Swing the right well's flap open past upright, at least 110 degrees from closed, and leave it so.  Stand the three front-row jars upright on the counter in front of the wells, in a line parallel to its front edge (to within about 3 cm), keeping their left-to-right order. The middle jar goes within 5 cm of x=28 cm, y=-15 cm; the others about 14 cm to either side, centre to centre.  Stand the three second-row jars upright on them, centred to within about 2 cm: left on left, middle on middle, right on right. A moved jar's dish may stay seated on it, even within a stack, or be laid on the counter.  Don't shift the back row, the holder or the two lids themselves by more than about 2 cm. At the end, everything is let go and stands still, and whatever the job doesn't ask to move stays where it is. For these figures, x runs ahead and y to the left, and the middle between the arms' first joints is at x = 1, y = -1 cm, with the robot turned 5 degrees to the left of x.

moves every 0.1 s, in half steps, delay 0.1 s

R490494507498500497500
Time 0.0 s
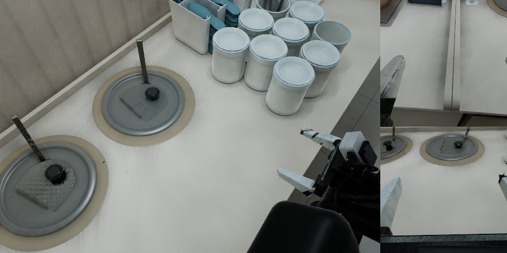C556 R554632326418511557557504582101 L461638188419520555556500583101

R479486515497500495500
R454482532490500485500
R434482545485500479500
R407500563480500470500
R387512579477500467500
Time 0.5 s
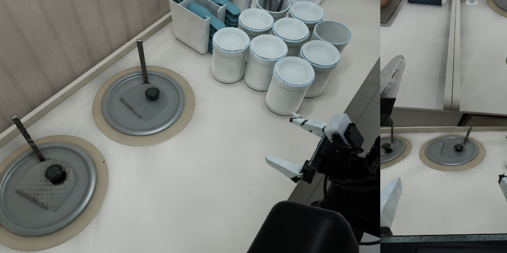C556 R546627332419517557558504581101 L461638188419520555556500583101

R369540589474498465500
R355562599474498465500
R349586615477492467495
R346604629482486471495
R348620647489480476491
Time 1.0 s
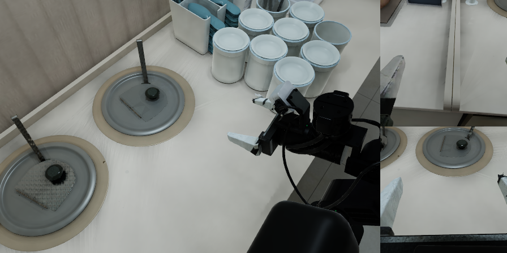C556 R528628344421531553557504582098 L461638188419520555556500583101

R351632665492476481493
R354644677494470485490
R355654688495466489493
R358660696496462491490
R362666698497460492493
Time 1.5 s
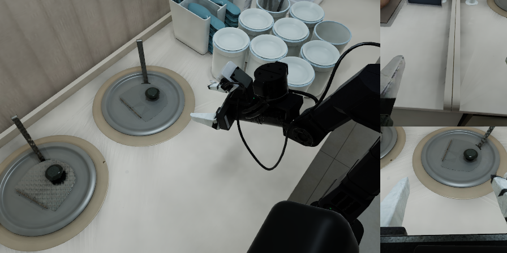C556 R507637362416536541544501590083 L461638188419520555556500583101

R377662688498462494492
R391654674498464497495
R419634640497472495500
R446612605495480496500
R477580559494494495500
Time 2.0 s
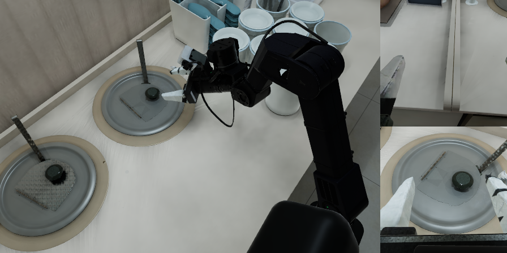C556 R486654388409535522523498597074 L461638188419520555556500583101

R497546521495500496500
R499514506
hold
R499496503
R498494501
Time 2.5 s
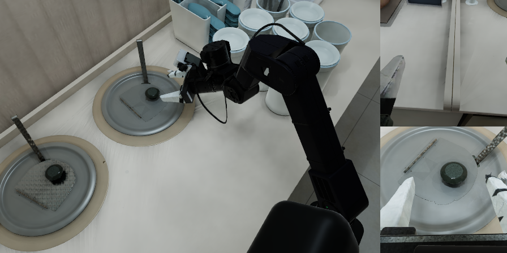C556 R484662393410538520521500598074 L461638188419520555556500583101

R498496501
R498496501
R498496501
R498496501
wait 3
R493504505
R487514506
R473534511499496498500
R465552512499494498500
R457560512
R457566508
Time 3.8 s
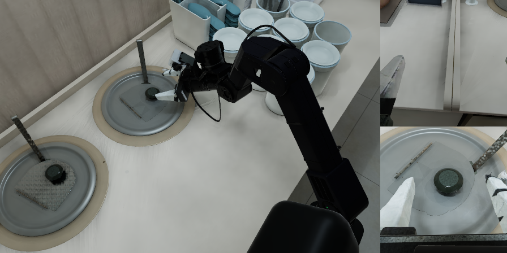C556 R479666396409537519520499598074 L461638188419520555556500583101

R465552502
R473540499
R483524497
R489514498
R494508499497498499460
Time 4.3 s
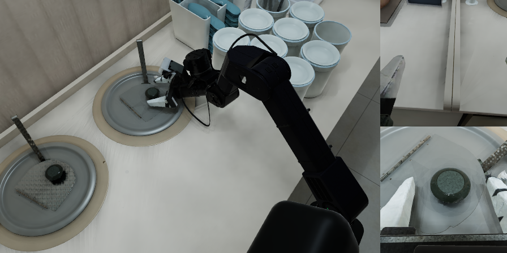C556 R473674397409537517518500598074 L461638188419520555556500583101

R497504499499500498460
R500502500500500500465
R500502500500500500482
R500504500499500498482
R502504499499500498482
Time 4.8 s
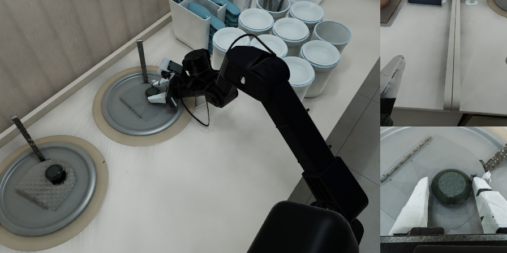C556 R473674397409537516518500598044 L461638188419520555556500583101

R498494497510502490490
R497486495520502479490
R492468491539502461490
R487458487552502448490
R480452477557500442490
R473452470557500442490
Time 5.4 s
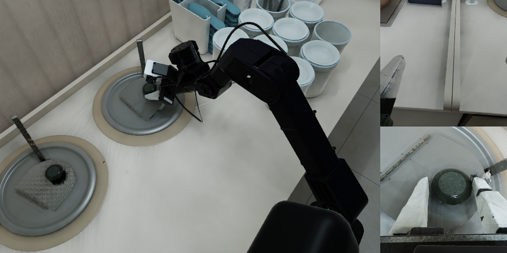C556 R471668396422555531513466593044 L461638188419520555556500583101

R468458464557500442490
R464464462557500442490
R461474457557498442490
R456482453555498443490
R450494452555498443490
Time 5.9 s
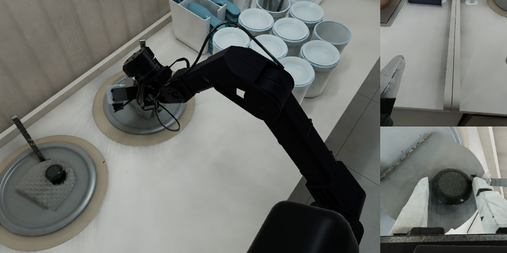C556 R465659389455563563484425564044 L461638188419520555556500583101

R450502452557498442490
R448518448554498444490
R448524448553498447490
R457528459540498459490
R467528467527498472490
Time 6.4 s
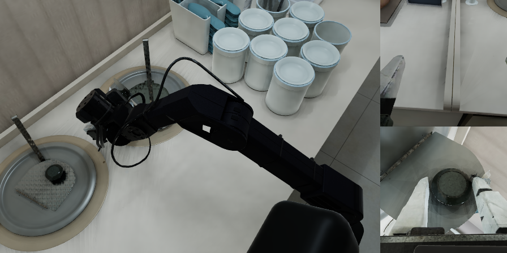C556 R456659381483541590443422525044 L461638188419520555556500583101

R481516479514500485514
R490510490504500495513
R494504495500498500509
hold
hold
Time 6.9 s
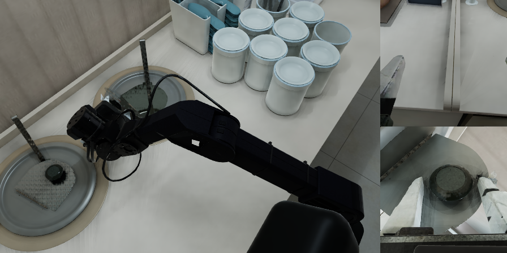C556 R453661378487533593436425518055 L461638188419520555556500583101

hold
R497502495498502511500
R493504493494506523500
R485506486487510545500
R478508481481514561500
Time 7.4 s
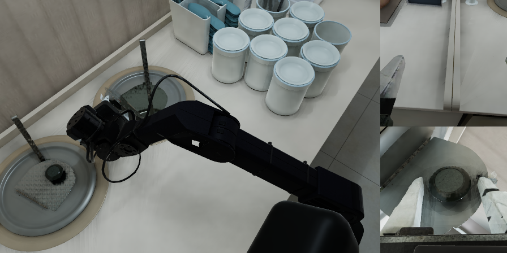C556 R452661377485534593448418522055 L461638188419520555556500583101

R471506476476518572500
R468510474473520577500
R467512469471520578500
R466514468471522578500
R468516464470524576500
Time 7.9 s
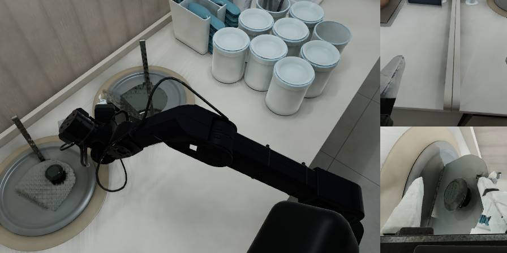C556 R445663372475541588518413546055 L461638188419520555556500583101

R467518462470522576500
R472520459466522574500
R478520457463524574500
R497508449460524569500
R512496439457520568500
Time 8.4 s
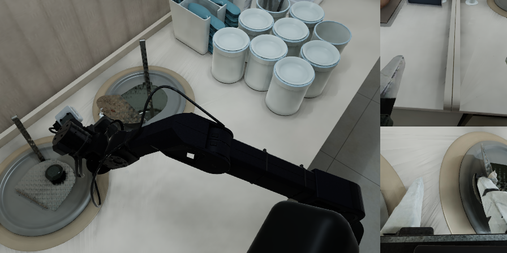C556 R439667363464546581577466553055 L461638188419520555556500583101

R534464440461512556500
R549434445462504548500
R556418457465500538500
R558412468471498532500
R544426480480498524500
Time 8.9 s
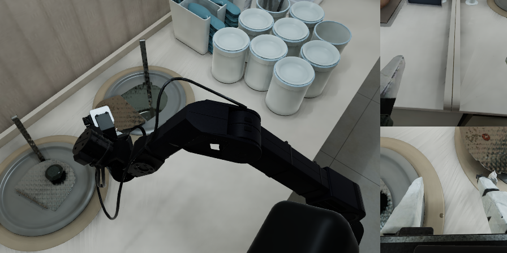C556 R448663350450555567585518549055 L461638188419520555556500583101

R533444487486500515500
R515464494492500510500
R509484499
R504496499
hold
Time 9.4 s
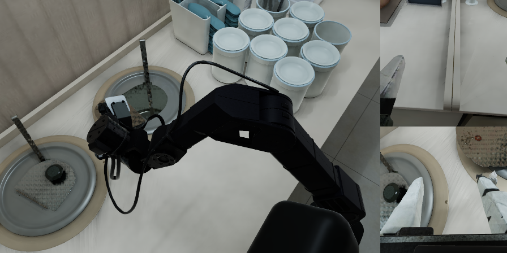C556 R453654347444555561582531547055 L461638188419520555556500583101

hold
hold
R514498503497502502500
R527496504495504503500
R557488512490506507500
R577478517485510510500
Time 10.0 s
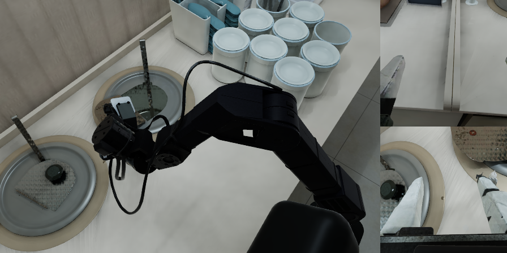C556 R457655347444557560583533546055 L461638188419520555556500583101

R608468528481516515500
R623458532479520519500
R637454535479524519500
R637450535479526519500
R640450535480530521500
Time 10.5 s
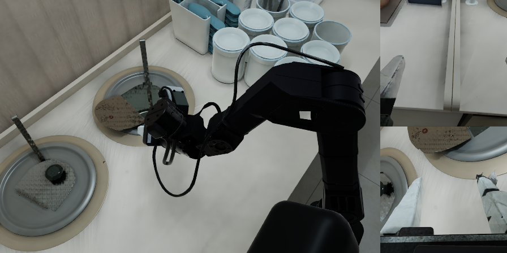C556 R483652351446563556583549526055 L461638188419520555556500583101

R640452535480534521500
R643456536481536518495
R643454536482540520495
R644454537483546521500
R646456536485550520500
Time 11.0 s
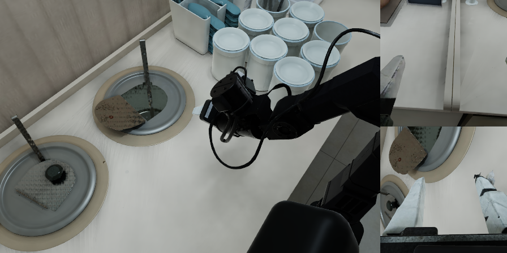C556 R515646357452567556578562491051 L461638188419520555556500583101

R646458536486558522500
R647458535487564521500
R650460536489568520500
R651460537490574521500
R652460539493580522495
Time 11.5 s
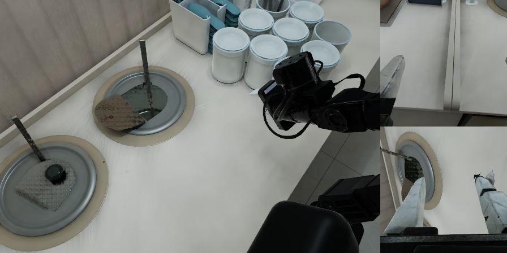C556 R547641363469572562554567449051 L461638188419520555556500583101

R654464538493584522495
R637482542495576518500
R622496548495568513500
R577514542495542506500
R535526534497518502500
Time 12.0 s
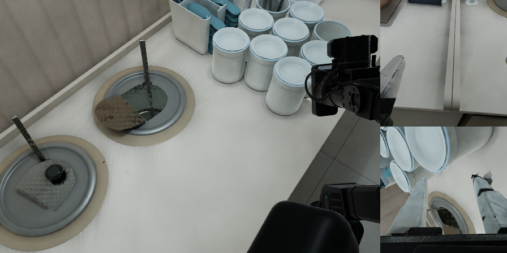C556 R574636371492572568509569428046 L461638188419520555556500583101

R511522519
R505516504
R503506501
hold
hold
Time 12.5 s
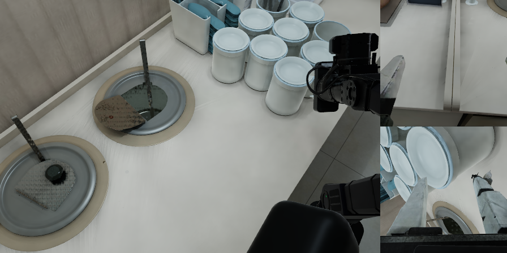C556 R576638374495573568506569427046 L461638188419520555556500583101

R497510507
R492520510
R484542518
R479554526
R483552524494496499500
R489544520494496499500
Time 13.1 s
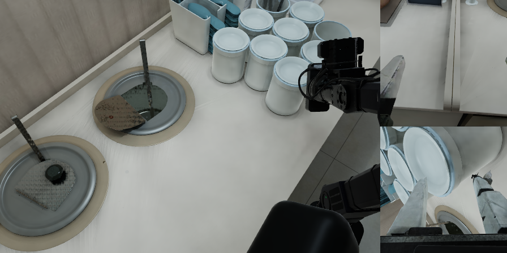C556 R574644379495571570505570429046 L461638188419520555556500583101

R496528512
R501518504
R500508500497500499460
R500504500497500499460
R500502500499500498468
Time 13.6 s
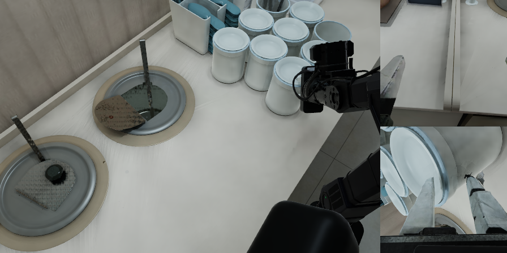C556 R573648381494572569506569428026 L461638188419520555556500583101

R501504497497500499481
R501504497497500499481
R501504497497500499481
R499496503502500499490
R500486507504500499490
R498472508507500500490
R498460508509500499490
R499444498509500499490
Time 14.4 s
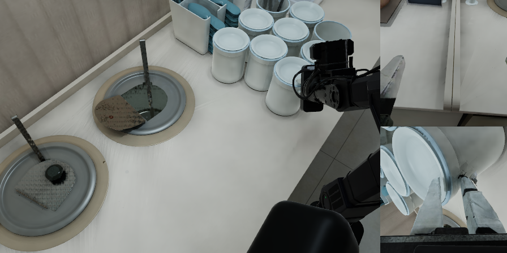C556 R573648381495573568506569428019 L461638188419520555556500583101

R499430496510500500490
R500428500514502500490
R498430508520502501490
R496446512517500500490
R497462514513500501490
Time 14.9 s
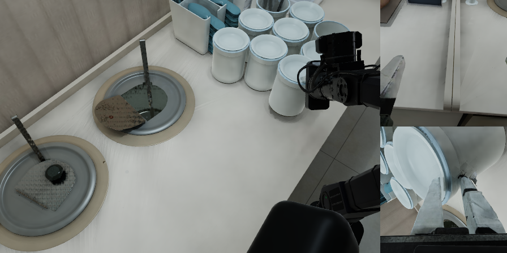C556 R573641377496574567505567426019 L461638188419520555556500583101

R499468516513500501490
R499468516513500501490
R497468517513500501490
R497468517514500500490
R497468517514498500490
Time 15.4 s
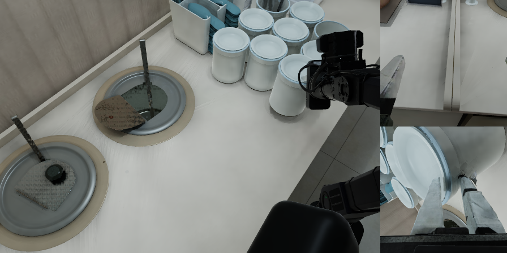C556 R573641377496574567505567426019 L461638188419520555556500583101

R497470517514498500490
R497470517513500501490
R497470517513500501490
R497470517513498501490
R497470517513498501490
R499470516512500499490
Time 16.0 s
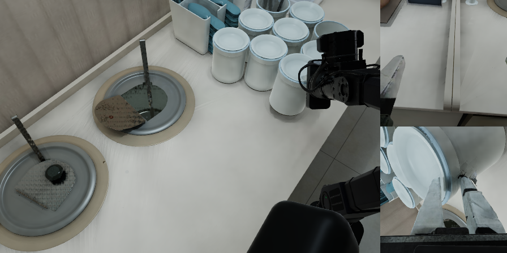C556 R573640377496574567504567426019 L461638188419520555556500583101

R499470516512500499490
R497470517513498501490
R497470517514498500490
R497470517514500500490
R497472517513500501490
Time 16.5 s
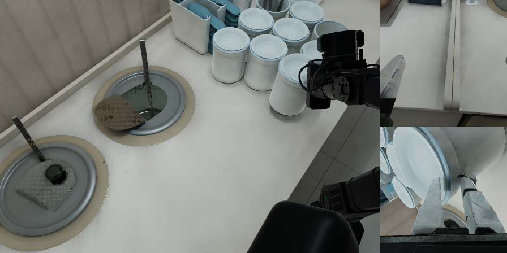C556 R573640377496574567504567426019 L461638188419520555556500583101

R497472514512498499490
R497472514512498499490
R486472505512494499490
R478472496513490501490
R454472471513478501490
R437472451513470501490
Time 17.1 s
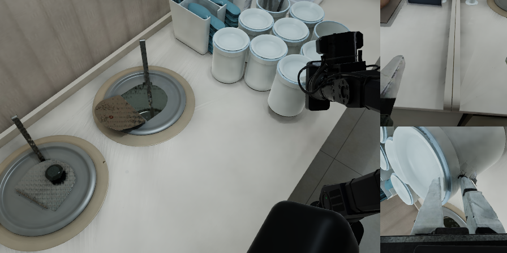C556 R571640375494574567507567427019 L461638188419520555556500583101

R412470427514454503490
R398468415515440504490
R389466404516428506490
R386466401516424509490
R388468400514420510490
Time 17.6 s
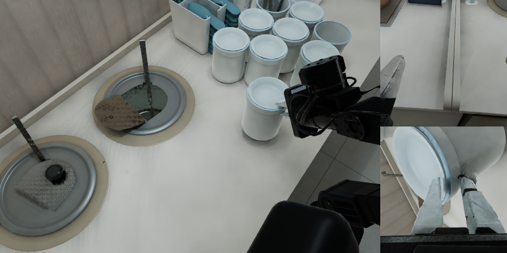C556 R553641355469574560536567435019 L461638188419520555556500583101

R390468399511416512490
R390472396508418512490
R391474393506420513490
R386474386505420514490
R383476381502422513490
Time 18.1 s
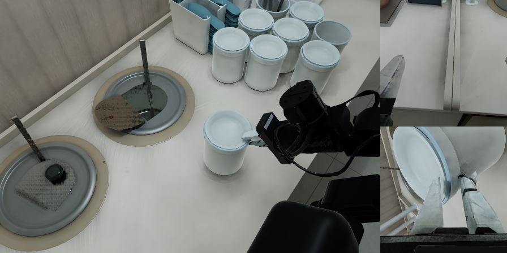C556 R532639332438571532564570469019 L461638188419520555556500583101

R384476380502430511490
R384476380500438510490
R383476379500446510490
R385480378500452510490
R389480380500460510490
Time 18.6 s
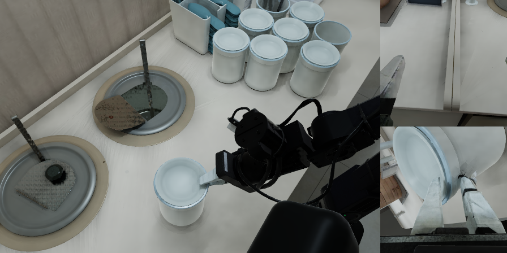C556 R509638307428570498570572503019 L461638188419520555556500583101

R394482384498466508490
R410494404498474508490
R424504421498480508490
R454518454498490508490
R471522476498496508490
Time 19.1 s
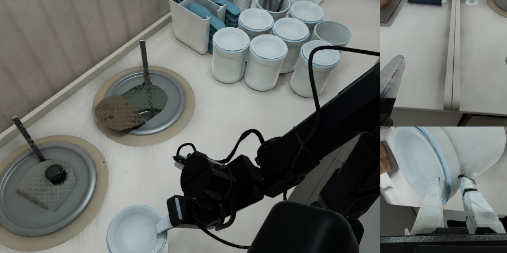C556 R491641286430569483567572518019 L461638188419520555556500583101

R487520492499498506490
R495520496499498503490
R496512498498500501490
R497512499500500500490
R498510501
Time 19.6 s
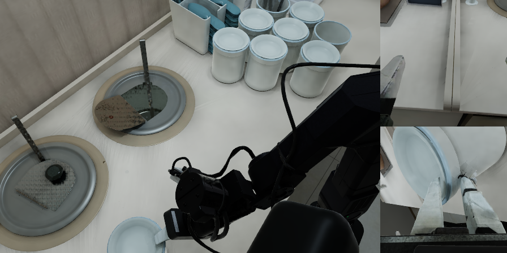C556 R491648284431570482568571519019 L461638188419520555556500583101

R496504501
R496504501500500500527
R497504499500500500527
R498504501500500500521
hold
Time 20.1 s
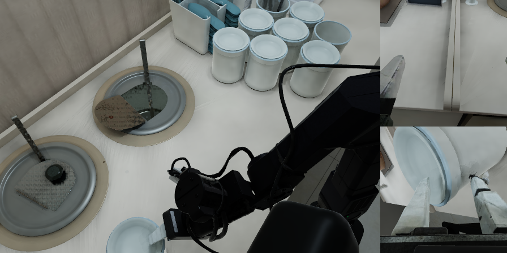C556 R490648284431570481567572519043 L461638188419520555556500583101

hold
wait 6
R507488503
R512476504
R526448509
R532420512
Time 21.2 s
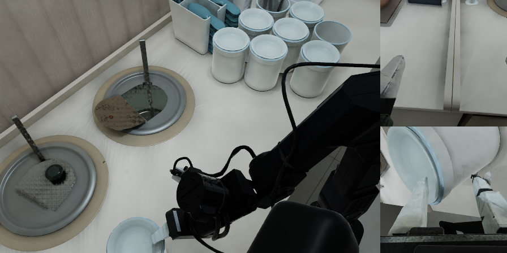C556 R493648285433572482569569520045 L461638188419520555556500583101

R554422543499512506500
R570436574498520508500
R583458601499530506500
R589474613499538506500
R590480618499546506500
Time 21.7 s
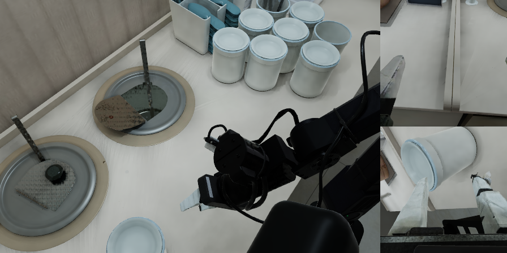C556 R507638299432572490572569511045 L461638188419520555556500583101

R590480618501552504500
R591480619502560506500
R593482618502566506500
R597486618502576503500
R602488617502582503500
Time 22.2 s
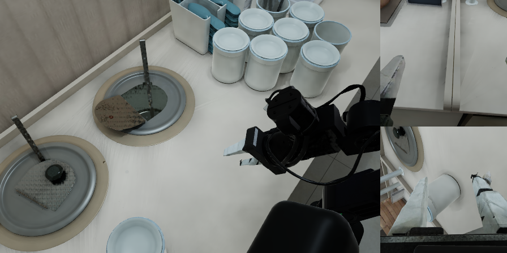C556 R528636324434573519570569480045 L461638188419520555556500583101

R607488614504588502500
R613490616503596501500
R622492615502598499500
R628492616502600499500
R637494619501600497500
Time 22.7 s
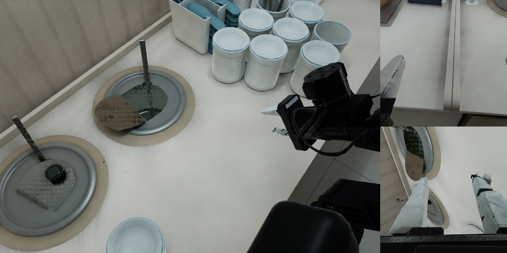C556 R548635346456572553546569444045 L461638188419520555556500583101

R644494622499598498500
R647496623499590498500
R646498618497582499500
R638504609494566499500
R624508600494552499500
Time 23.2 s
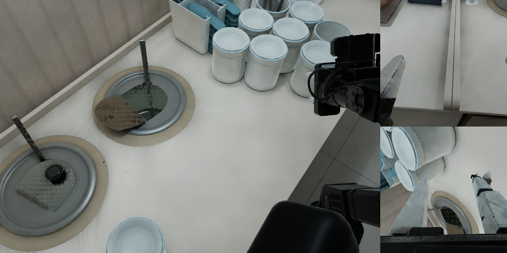C556 R575633371495572570506570429045 L461638188419520555556500583101

R597522586496536501500
R575534575494524502500
R545538552494514502500
R523536537496508501500
R508524519
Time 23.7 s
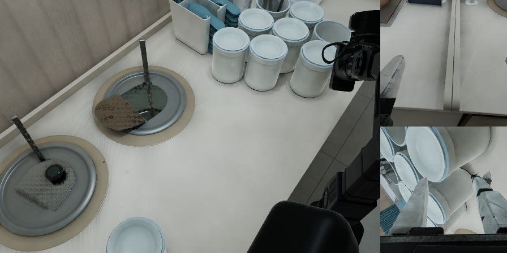C556 R592637388510573568490569428045 L461638188419520555556500583101

R503510508
hold
hold
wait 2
R496510508
R491520516
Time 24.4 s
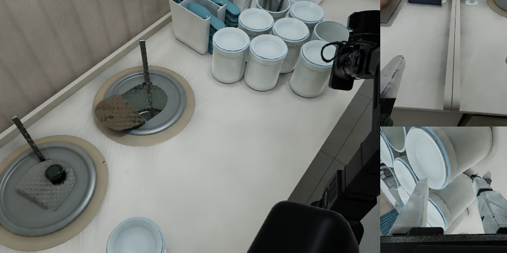C556 R593639390511573568489569428045 L461638188419520555556500583101

R486540526498496501500
R485554535
R491552530
R497544524
R502528513
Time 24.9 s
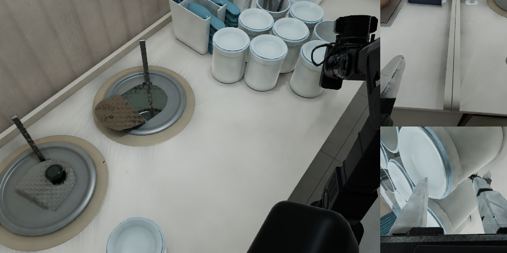C556 R591646397509572569490569429045 L461638188419520555556500583101

R502518506
R500508500499500498460
R499504498500500500460
R497502499500500500470
R499506496498500501479
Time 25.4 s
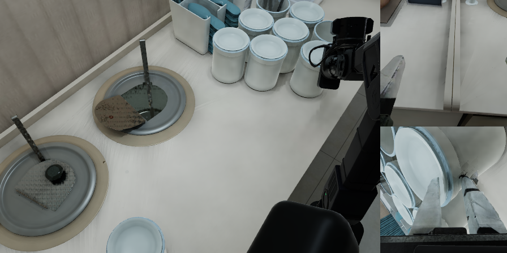C556 R592648399510572569490570429021 L461638188419520555556500583101

R498504497498500501479
R499504496497500499479
R498492501502500499490
R498480508506500498490
R498462504507498500490
R498448501509498499490
R495440475509500499490
R492432452513500498490
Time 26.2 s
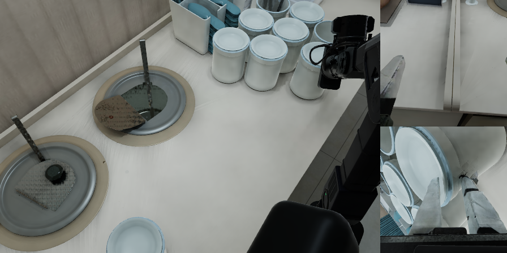C556 R591647396510574566490567427021 L461638188419520555556500583101

R490432439515500497490
R490436439518502498490
R492446457518500498490
R494452473518500498490
R497458492515500497490
